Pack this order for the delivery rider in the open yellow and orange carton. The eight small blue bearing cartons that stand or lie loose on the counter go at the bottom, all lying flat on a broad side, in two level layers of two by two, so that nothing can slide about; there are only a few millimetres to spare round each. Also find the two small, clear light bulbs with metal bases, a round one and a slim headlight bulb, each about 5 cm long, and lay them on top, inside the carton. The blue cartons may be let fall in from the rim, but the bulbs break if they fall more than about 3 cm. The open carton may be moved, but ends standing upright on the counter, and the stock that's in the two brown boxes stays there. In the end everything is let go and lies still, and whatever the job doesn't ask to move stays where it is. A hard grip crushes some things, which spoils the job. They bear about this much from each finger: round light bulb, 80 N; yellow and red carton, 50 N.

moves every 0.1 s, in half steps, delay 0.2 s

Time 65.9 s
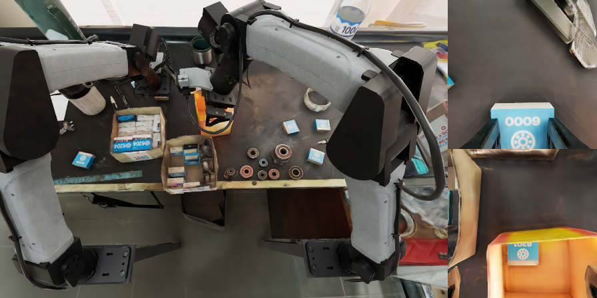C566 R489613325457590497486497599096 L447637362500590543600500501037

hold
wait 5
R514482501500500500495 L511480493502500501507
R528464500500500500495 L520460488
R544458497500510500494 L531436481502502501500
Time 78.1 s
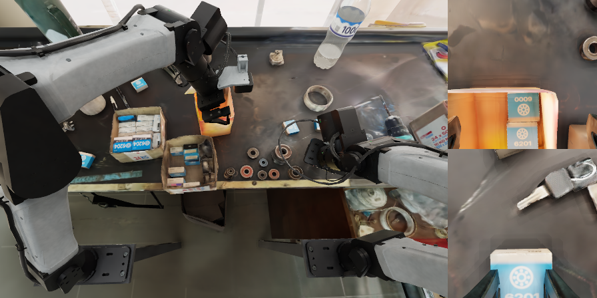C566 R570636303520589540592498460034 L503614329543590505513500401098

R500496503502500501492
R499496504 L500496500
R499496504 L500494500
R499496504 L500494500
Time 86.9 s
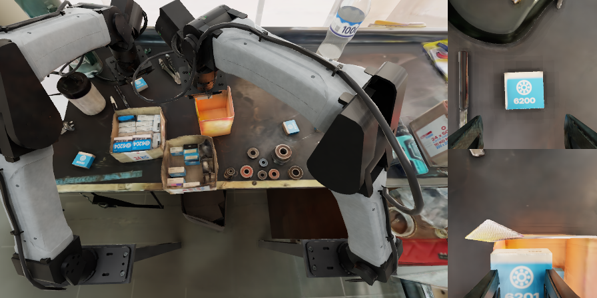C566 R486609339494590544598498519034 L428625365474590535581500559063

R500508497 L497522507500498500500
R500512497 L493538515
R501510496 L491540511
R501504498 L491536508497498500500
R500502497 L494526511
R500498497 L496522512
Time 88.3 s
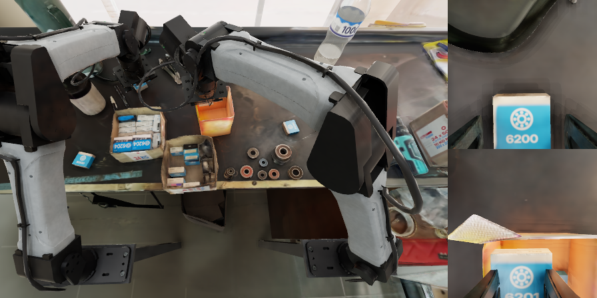C566 R486615338495590542598496519034 L426636369473590534580501561063

R497480497
R496480499 L500496503
R496480499 L500496503
R496480499
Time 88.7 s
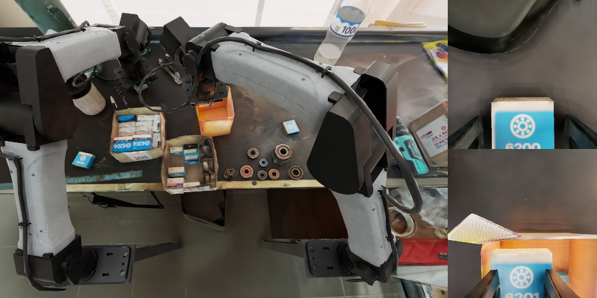C566 R486616338495590542598496519034 L426638369473590533579501561063

R496480499
R496480499
R497482500
R499482502
R500482503
R502486501
R502492501
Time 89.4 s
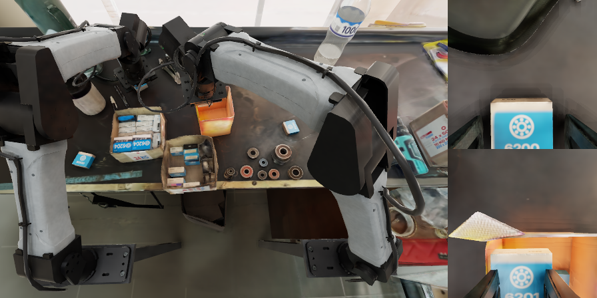C566 R486615337494590543598497520034 L426638370473590534579501561063

hold
hold
hold
hold
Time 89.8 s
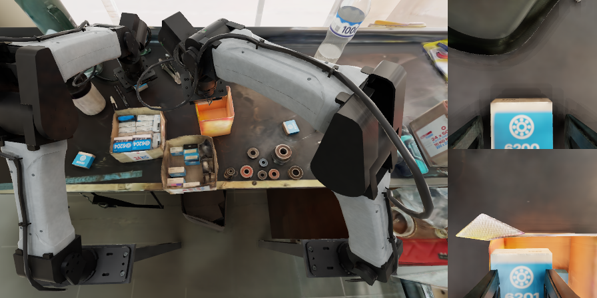C566 R486613338494590544598498519034 L426638370473590534579501561063

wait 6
R500504500498500499540 L500498500501500498492
R500504500498500499540 L500498500501500498492
R500502500498500499540 L501500498498500499484
R500502500498500499525 L500500497498500499484
R500502500498500499514 L501500498498500499484
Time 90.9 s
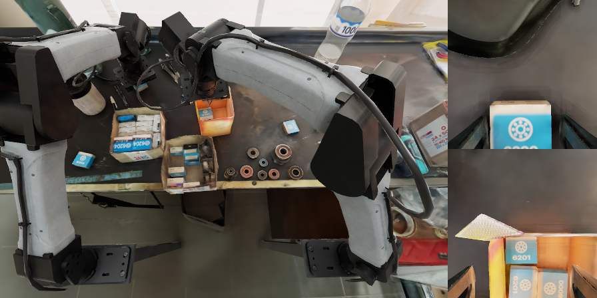C566 R486613338494590544598497519073 L425638370473590534579500561056

L503500497498500499484
L503500497498502499484
R497502503 L503500497498500499484
R497502503 L503500497498500499492
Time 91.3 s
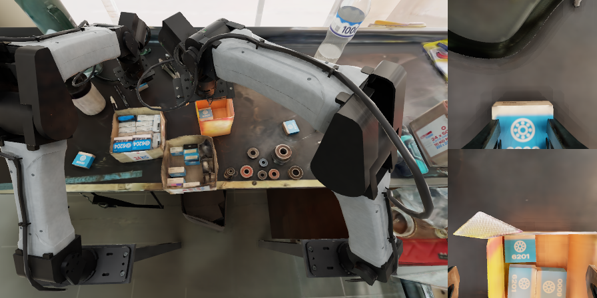C566 R486613337494590543598497519097 L425638370473590534579500561035

R499506502 L501500498500500500492
R499508502 L503500500500500500492
R500512500
R500512500
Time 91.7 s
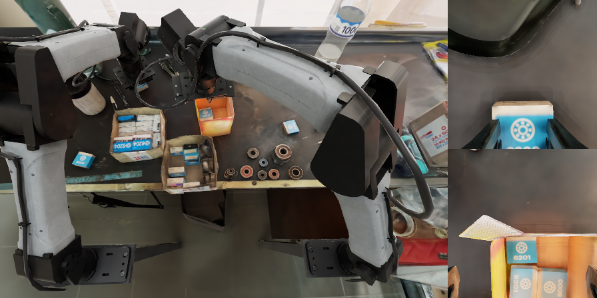C566 R486612338494590544598498519097 L425638370473590534579500561035

R501512498
R501512498
R500508500
R501504498
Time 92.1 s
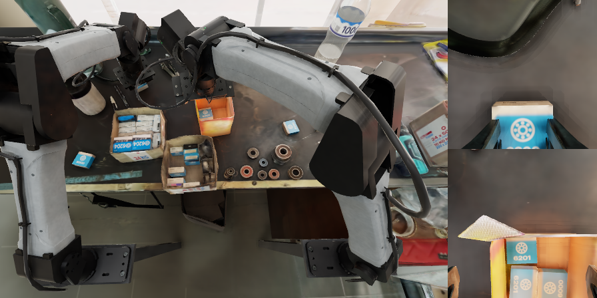C566 R486612338494590544598497519097 L425638370473590534579500561035

hold
hold
hold
R508480493500500500495 L512482494500500500507
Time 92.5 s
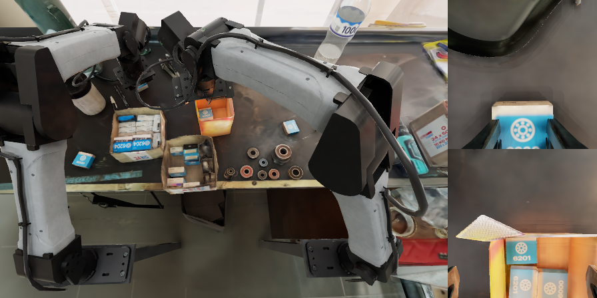C566 R486613338494590543598497519097 L425638370473590534579500561035

R514458488500500500495 L523462490
R537446486502502501494 L538440487503504500500
R553428489505502507494 L556420488506506499500
R567418484507502508494 L562402493511508499500
R580424490508504509494 L567392497515510497500
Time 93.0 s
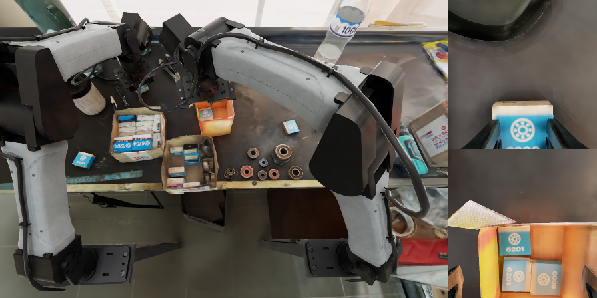C566 R489613335497591540598494519090 L428637366473592529580505560035

R584444491508504506494 L566392494515510497500
R588464483505502504494 L566398489514512498500
R562474486502500504494 L549422493512508497500
R562478486502500504494 L552428490512510497500
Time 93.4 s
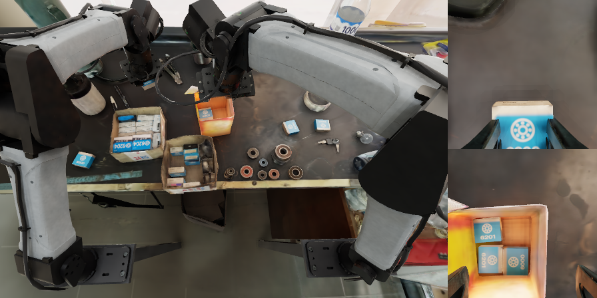C566 R502605334498590543599496514081 L438626363476592531584504554035

R567480487503500505494 L555428485510512498500
R583482482503500505494 L569422478510516498500
R561478488505498504494 L557428489512514497500
R560482486505498504494 L561428488512514497500
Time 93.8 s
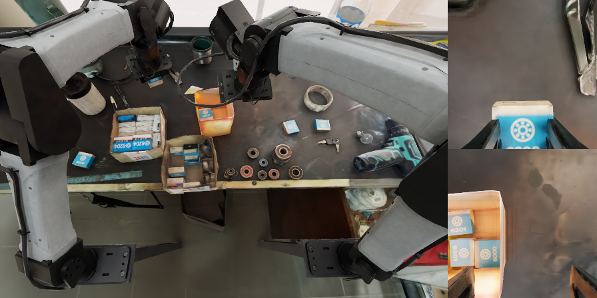C566 R511606332499591542599495512073 L445621361477592532587504549035

R565492486503500505494 L563432482510516498500
R582500481502500504495 L573432476510518498500
R561490488 L559438484511514496500
R558492485505498504500 L562440483511516496500
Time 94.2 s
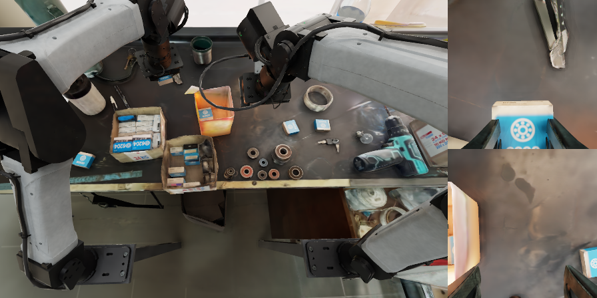C566 R524607331501591542600495508063 L456615357481592534591504541035

R562500483505498504500 L565442480510516498500
R579506479502500504500 L575444473510518498500
R558500485 L562450480510516498500
R554502487505498504500 L562458478508514496500
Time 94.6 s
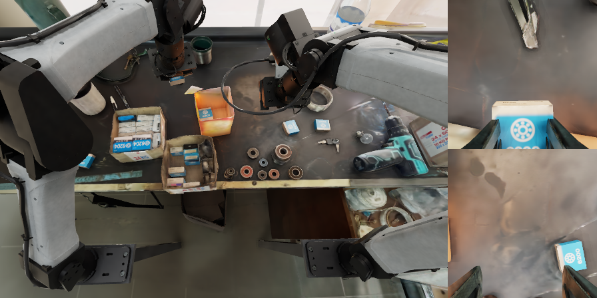C566 R536608330502590543600496505062 L466610353484592537594503533035

R558506485505498504500 L564462477508514496500
R576514479503500503500 L575466473508516496500
R555506485 L562472478507514498500
R551506484505496504500 L559482478504512498500
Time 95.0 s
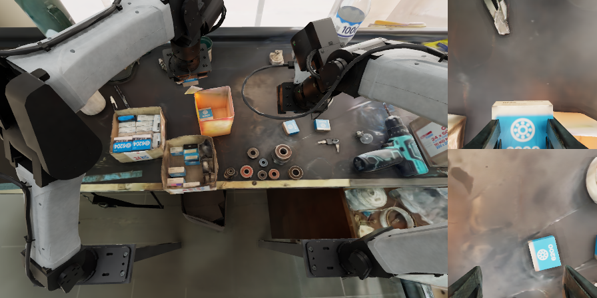C566 R547611329503590543600496501062 L477607350488591539597502525035

R557512484505496504500 L555492480504510498500
R573518479503498503500 L562500480503510500500
R551510484 L551510482502508501500
R548510485503494503500 L547522486502506501500
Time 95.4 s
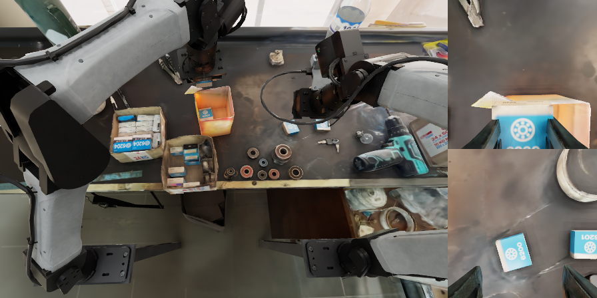C566 R556614328505590543600496498062 L486604346492591542598500518035

R547512486505494504500 L534534489500504503500
R554514484505496504500 L533538494
R535508485503494503500 L526536493499502504500
R526504487505494504500 L517538495
